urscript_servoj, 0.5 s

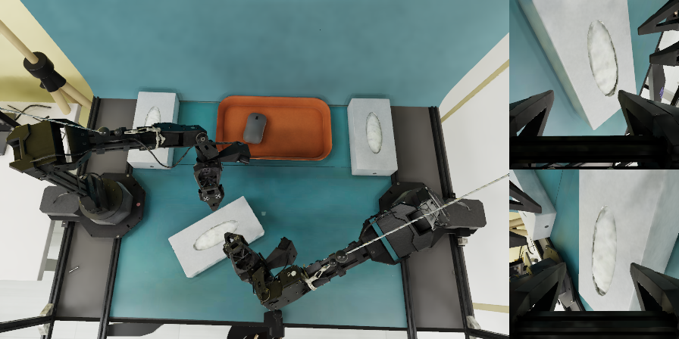R joints 30 37 -16 125 -72 11, -114 77 111, 65 45 -61, -47 -40 -79, 64. L joints 22 0 29 -38 71 24, 1 133 136, -57 -15 -81, -79 -20 59, 65. Camera -214 18 1021, 33 1 -95, 3 -100 0
servoj([0.5183, 0.6515, -0.2759, 2.1766, -1.2578, 0.1890]) # right
rq_move(4) # right
servoj([0.3818, -0.0017, 0.5016, -0.6628, 1.2362, 0.4139]) # left
rq_move(0) # left

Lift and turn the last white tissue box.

servoj([0.5339, 0.7268, -0.4638, 2.2614, -1.3408, 0.1482]) # right
rq_move(1) # right
servoj([0.4255, -0.0249, 0.6577, -0.8235, 1.1964, 0.3569]) # left
rq_move(1) # left
